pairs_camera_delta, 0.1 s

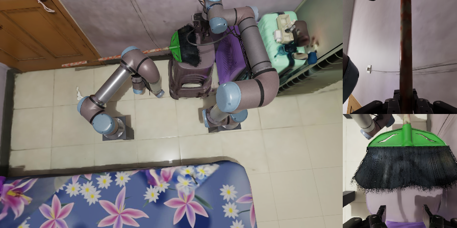R 195 -483 1160, -1 20 98, -8 -98 20, 60. L -257 -424 1324, 3 -77 -63, 2 -63 77, 21. Camera 1824, 0 -20 -98

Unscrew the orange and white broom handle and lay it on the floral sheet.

R: position x=+0 y=+0 z=+0 grip=-1 | L: position x=+20 y=+14 z=+50 rotation rx=+1.8 ry=+3.1 rz=-0.2 grip=-21
